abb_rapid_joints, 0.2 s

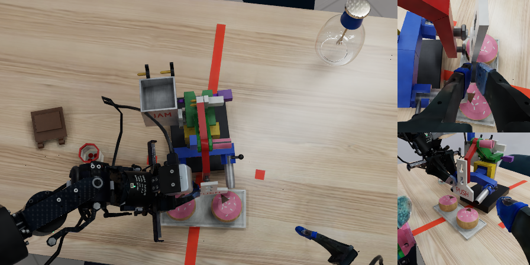R joints -21 60 -52 76 20 5 74, 128 -142 159, 59 81 3, 81 -59 -1, 90. L joints -18 -41 59 92 -22 -28 10, 221 0 101, 19 -78 -60, -98 -21 -3, 5. Camera 60 -25 895, 32 4 -95, 12 -99 0
T_ROB_R: MoveAbsJ [-21.1,59.6,-51.9,76.0,20.0,5.3,74.3], vmax, fine, tool0;
T_ROB_R: g_MoveTo 89.6;
T_ROB_L: MoveAbsJ [-18.0,-41.0,59.0,91.9,-22.2,-28.4,10.3], vmax, fine, tool0;
T_ROB_L: g_MoveTo 4.8;

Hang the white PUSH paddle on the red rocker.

T_ROB_R: g_MoveTo 90.8;
T_ROB_L: MoveAbsJ [-18.1,-41.0,59.1,91.9,-22.5,-28.1,10.5], vmax, fine, tool0;
T_ROB_L: g_MoveTo 0.0;
